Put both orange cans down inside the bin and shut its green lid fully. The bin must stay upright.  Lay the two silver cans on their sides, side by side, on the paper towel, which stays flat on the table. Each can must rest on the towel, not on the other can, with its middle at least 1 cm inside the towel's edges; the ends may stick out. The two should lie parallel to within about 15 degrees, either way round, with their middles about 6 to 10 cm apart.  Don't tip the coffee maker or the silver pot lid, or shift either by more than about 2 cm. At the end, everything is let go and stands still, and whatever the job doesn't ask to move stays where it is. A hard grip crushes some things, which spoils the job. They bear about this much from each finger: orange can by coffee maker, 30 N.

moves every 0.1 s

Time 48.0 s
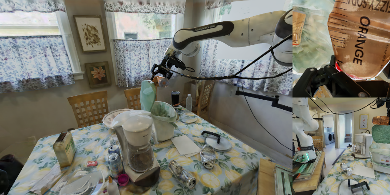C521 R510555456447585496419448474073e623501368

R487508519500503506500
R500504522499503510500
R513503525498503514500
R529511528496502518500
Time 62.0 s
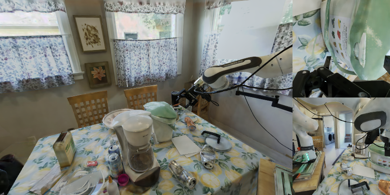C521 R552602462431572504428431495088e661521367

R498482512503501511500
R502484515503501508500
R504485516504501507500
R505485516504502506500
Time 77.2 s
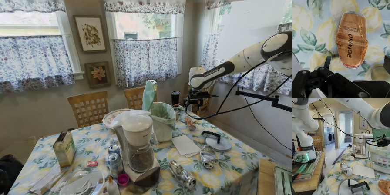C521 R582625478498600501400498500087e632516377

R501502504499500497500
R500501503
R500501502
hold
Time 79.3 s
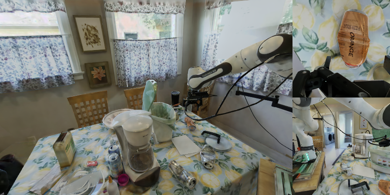C521 R582626479501600501400501499087e630518378

R497531519512500501500
R495545526516501501500
R495556527515501501500
R493560526514500501500
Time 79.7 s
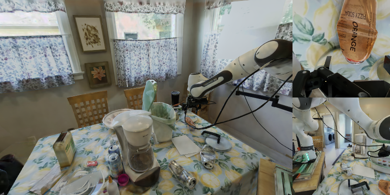C521 R582637485500599514400500499087e630523380

R493555522509500501500
R494549521506501500500
R496538521504501500500
R496532521503501500500
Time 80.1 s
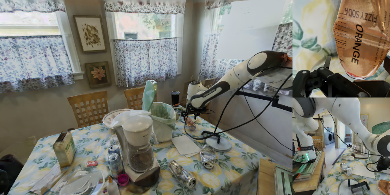C521 R581652487500598518400500498087e628532383

R497524519503501500500
R497519517503501500500
R498513515503500500500
R498508513503500500500
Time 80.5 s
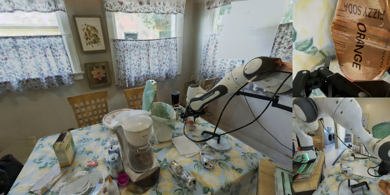C521 R581656489499598518400499500087e627537384

R498505511
R498503510
R498503509
R498504509
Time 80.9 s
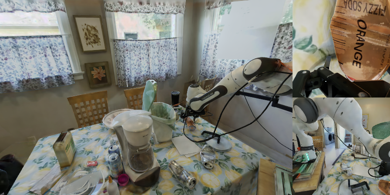C521 R580656490499598519400499500087e627537384

R499504507
R499504505
R500502503
hold
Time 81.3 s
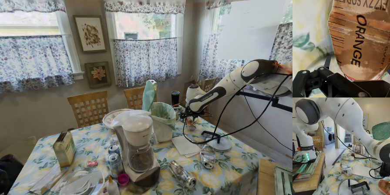C521 R580658492499598521400500499087e625539385

hold
hold
hold
hold
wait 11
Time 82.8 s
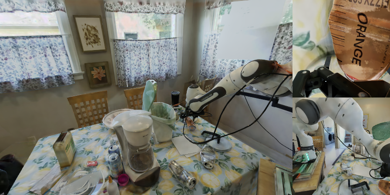C521 R580657492499598521400500499087e625539385

R500500498500500500460
R500500498500500500460
R500500498500500500460
R500499498500500500460
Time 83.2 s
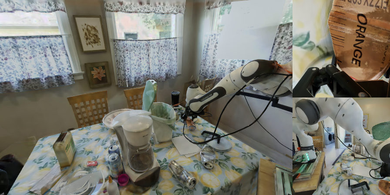C521 R580657492499598521400500499069e625539385

R500499499500500500460
R500500498500500500460
R500500498500500500460
hold
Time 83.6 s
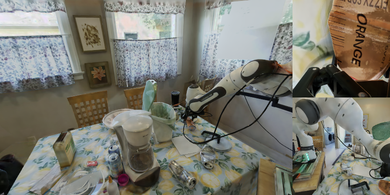C521 R580657492499598521400499499068e625539385

hold
hold
hold
hold
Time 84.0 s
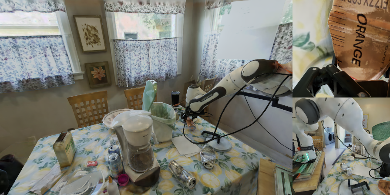C521 R580657492499598521400500499068e626538385

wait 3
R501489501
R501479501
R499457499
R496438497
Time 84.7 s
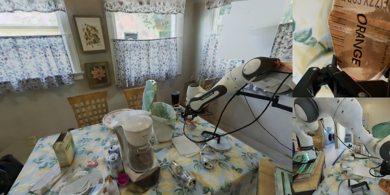C521 R580652493499597522400499498068e626535384

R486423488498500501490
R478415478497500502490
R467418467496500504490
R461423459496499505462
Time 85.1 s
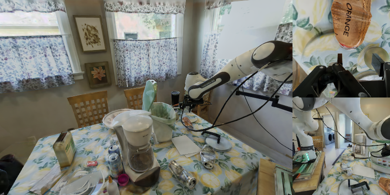C521 R572629489496597523400496497049e628521379

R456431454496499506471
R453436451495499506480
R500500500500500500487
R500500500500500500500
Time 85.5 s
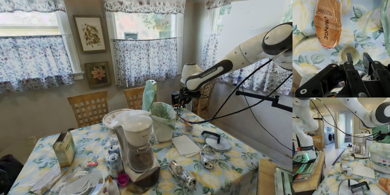C521 R562615480493597521400494495024e627510373

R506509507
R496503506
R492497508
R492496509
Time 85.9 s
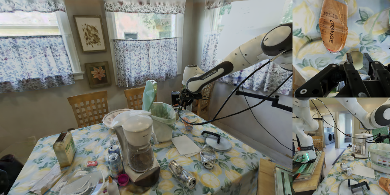C521 R565618479493598520400494496024e628510374

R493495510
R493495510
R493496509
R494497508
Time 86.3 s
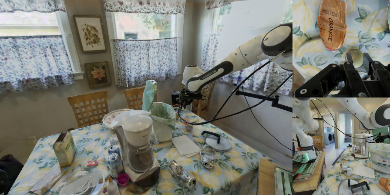C521 R564617481493597522400493496024e628510374

R495498506
R496500504
R498502502
R499502500
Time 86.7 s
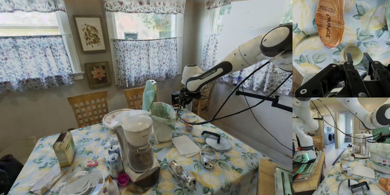C521 R563617482492597522400493496024e627511374

hold
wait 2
R501499498
R501499498
R502499498
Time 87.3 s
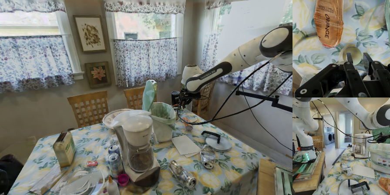C521 R562617482491597522400492495024e627512375

R502499498
R507509501499501499540
R513518503499501497540
R523538508499503496540
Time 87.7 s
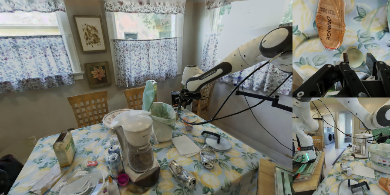C521 R564619482492598520400493496040e627513375

R532555513500503494540
R532568518501503493540
R528573521502503493534
R515568523503502496526
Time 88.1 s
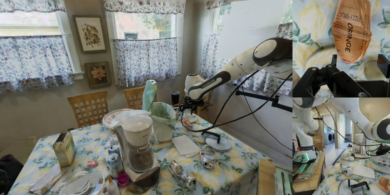C521 R574637483498599517400499499074e627521379

R505562523504502498517
R499551522504502499509
R498543521505501499500
R498531519505501498500
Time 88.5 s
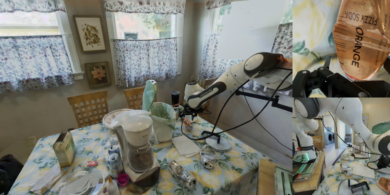C521 R575653486499599516400499500087e625533384

R499523517505501498500
R499514514505500498500
R500507512505500498500
R501504510504500498500
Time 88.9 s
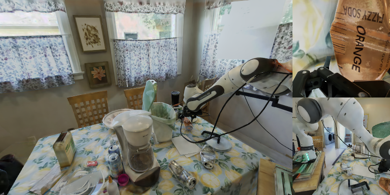C521 R575656488499599517400499500087e624537385

R501503509504500498500
R501503507504500498500
R501504506504500498500
R501504505503500499500
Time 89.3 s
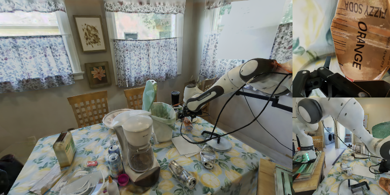C521 R575657489500598519400500500087e623538385

R500503503
R500501502
hold
hold
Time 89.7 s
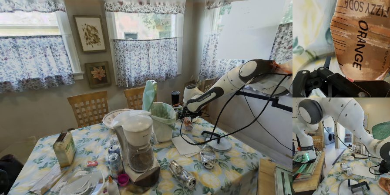C521 R575657490500598520400500500087e623538385

hold
hold
hold
R500500499500500500460
R500500499500500500460
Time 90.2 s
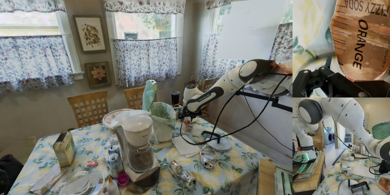C521 R575657490500598520400500500080e623538385

R500500499500500500460
R500500499500500500460
R501500499500500499460
R501500498500500499460
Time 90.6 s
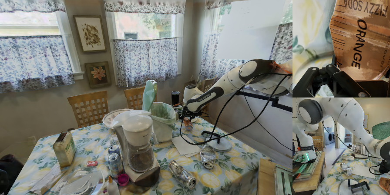C521 R575657490500598520400500500069e623538385

R501500498500500499460
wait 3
R501500498
hold
R501500498
hold
R501500498
R501500498
R501500498
R501490498
R501480498
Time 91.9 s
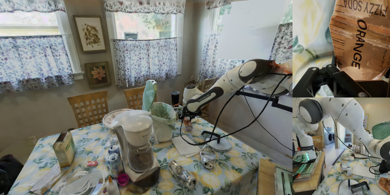C521 R575657490501598521400501500069e622537385

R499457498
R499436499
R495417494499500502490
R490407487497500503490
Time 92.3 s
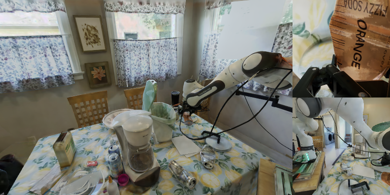C521 R574642492501597523400501501065e623529382

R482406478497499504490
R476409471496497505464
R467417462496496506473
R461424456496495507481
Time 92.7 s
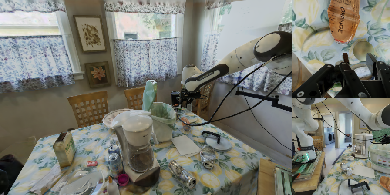C521 R566616487497597522400497501031e625514376

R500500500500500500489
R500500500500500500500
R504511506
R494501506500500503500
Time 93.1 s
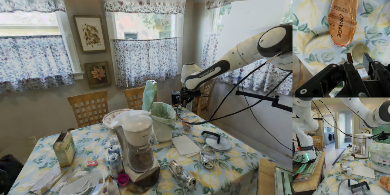C521 R566615483499598521400499501024e624510374

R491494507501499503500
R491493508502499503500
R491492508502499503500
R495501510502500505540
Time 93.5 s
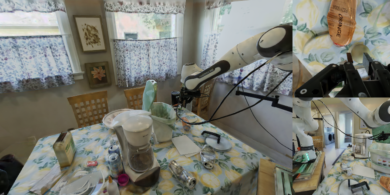C521 R566615484498598521400498501026e625511374

R500511511501501507540
R508529514500503510540
R516545517500504513540
R517555519500505514540
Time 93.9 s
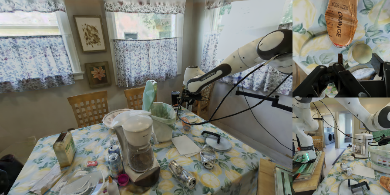C521 R569622486492597522401491504057e628515376

R515559519500504513535
R506554518500502510526
R498548519501501507517
R492540520502500505509
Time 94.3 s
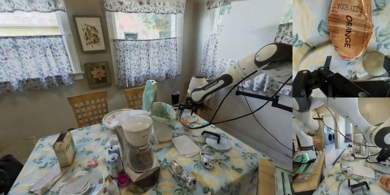C521 R572639488484596522402482509087e632526381

R490536520502499503500
R490534520
R491533519
R493531519
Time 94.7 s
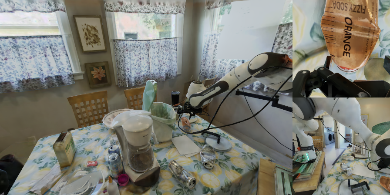C521 R569649490482596522402480509087e629534383

R495529518
R497523517
R498518515
R499512514
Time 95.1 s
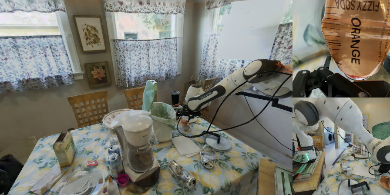C521 R568655492482596522402480509087e627540385

R500507512
R501504511
R502503510
R502503509
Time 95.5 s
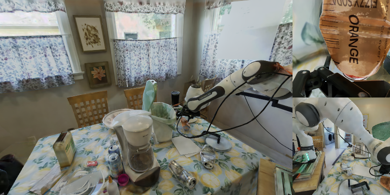C521 R568655493482596522403480509087e627541385

R502504508
R502504506
R501504504
R500502503
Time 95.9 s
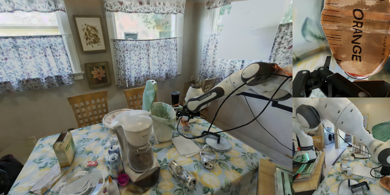C521 R568656494482596523402480507087e626543385

hold
hold
hold
hold
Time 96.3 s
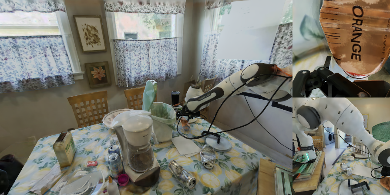C521 R568657495482595524402480507087e626544386

R501499498
R501499498
R501499498
R501499498
R501499498
R501499498
R501499498
R501499498
R501499498
R501499498
R501499498
R501499498
R501501494499496499500
R502503491499493498500
R502503489498491497500
R502503488498491497500
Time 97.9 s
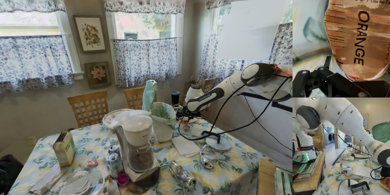C521 R568658494482596522402481502087e626544385

R501501490498492498500
R500500491498493499500
R499498493498495499500
R499497494499496500500
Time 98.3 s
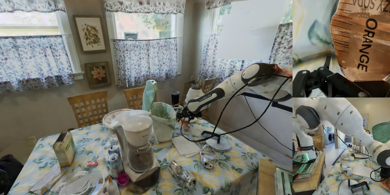C521 R569659492483596521401483497087e627543385

R498496496
R498496496
R498495497
R498495497
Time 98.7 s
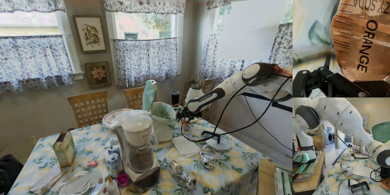C521 R569659492482596520402483495087e627543385

R498496497
R499498498
R500499498
hold
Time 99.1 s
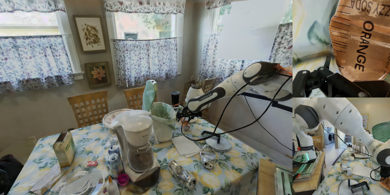C521 R568658491482596520402483495087e628543385

hold
hold
hold
hold
R500500501500501500460
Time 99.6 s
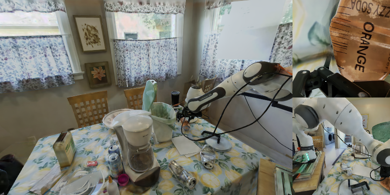C521 R569658491482596520402483495086e628543385

R500500501500501500460
R500500501500501500460
R500501501500501500460
R500501500500501500460
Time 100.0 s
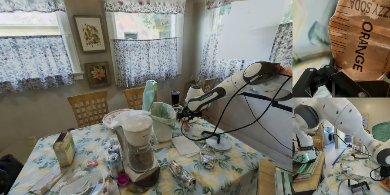C521 R569658491482596520402483495075e628542385

R500501500500501500460
R500501501500501500460
hold
hold
hold
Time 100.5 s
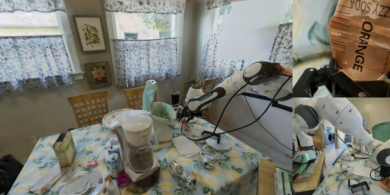C521 R569658491482596520402483495074e628542385

hold
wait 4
R500493501
R500486501
R500470500
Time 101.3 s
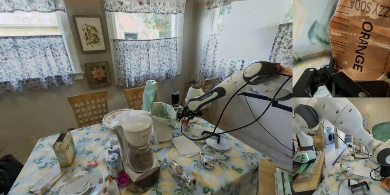C521 R569657491482596520402483495074e628541385

R499456500
R497439495
R496428490
R493422483
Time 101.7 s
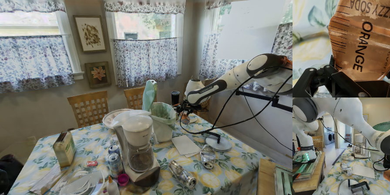C521 R568644494483596522402483495074e629535384

R490421477497499501490
R484424470496498501490
R480427465496498501490
R474433459497498502490
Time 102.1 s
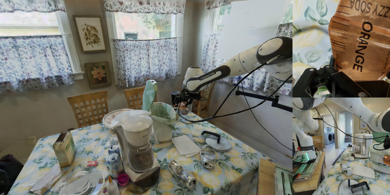C521 R562619489482596520402483494074e630519378

R469438455497499502490
R465445450497499502490
R463449447497499502490
R462451446497498502490
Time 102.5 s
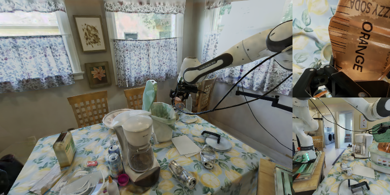C521 R549602477479596518402480493074e628508372

R462452447498498501490
R465455451498499501490
R468457455498499501490
R474463462
